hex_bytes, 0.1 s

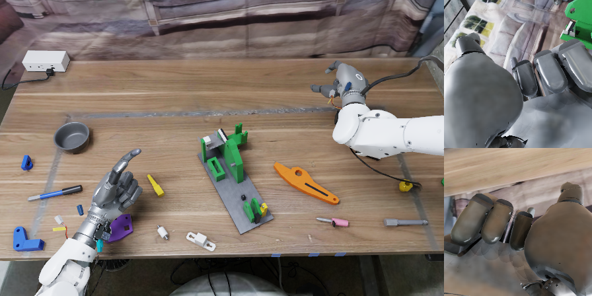R 288 718 731, -31 75 58, -71 22 -67, 56, tips -49 -129 237, -47 -197 238, -14 -141 137, 7 -140 130, 21 -146 122. L -206 678 431, 74 -61 27, 19 57 80, 60, tips -67 136 221, -67 208 221, -25 149 131, -6 151 126, 10 156 118. Camera 877, 0 82 57, 100 0 0

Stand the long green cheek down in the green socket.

86C79E7AA81D800795621800800800800800800800800800800800800800800800800800800800800800572800800800800800800800800800800800800800800800
